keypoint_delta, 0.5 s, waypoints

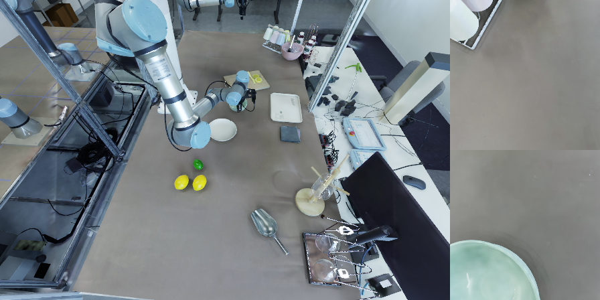R 101 940 1030, -1 98 22, 1 22 -98, 32. L 166 706 1942, 11 99 -3, -29 0 -96, 88. Camera 997, 1 81 58, 100 -1 0

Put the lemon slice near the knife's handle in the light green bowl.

R499442493501499504501501495
